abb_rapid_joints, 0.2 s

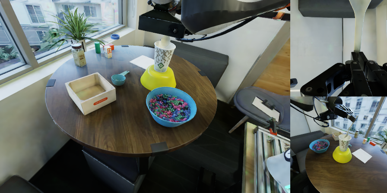R joints -6 12 26 -96 -70 87 109, 637 -51 292, 17 -90 -41, 98 19 1, 8. Camera 422 512 396, 33 -66 -67, -85 -52 10
MoveAbsJ [-5.5,12.1,26.5,-95.5,-70.4,86.6,109.1], vmax, fine, tool0;
g_MoveTo 8.5;

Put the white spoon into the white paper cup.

MoveAbsJ [-5.3,13.6,26.6,-98.8,-70.6,87.7,112.7], vmax, fine, tool0;
g_MoveTo 0.1;
